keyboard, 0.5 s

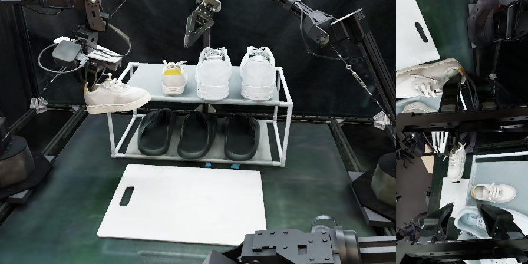R -22 253 929, -49 80 -34, -13 32 94, 60. L -266 350 855, -23 97 8, -95 -24 20, 6. Camera 582, 0 48 88, 100 -1 0

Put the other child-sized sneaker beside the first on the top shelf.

L> d7 r26 w5 k1 q20 l1 x6
